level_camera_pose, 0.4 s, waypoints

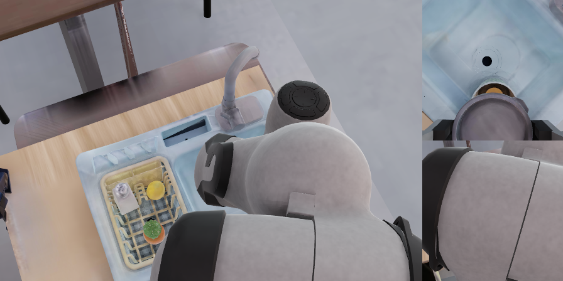R 122 977 393, 0 100 0, 38 0 93, 64. Camera 1107, 0 90 43, 100 0 0
R530744348500600500538500593064

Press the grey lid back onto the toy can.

R529750349501600500539500592060
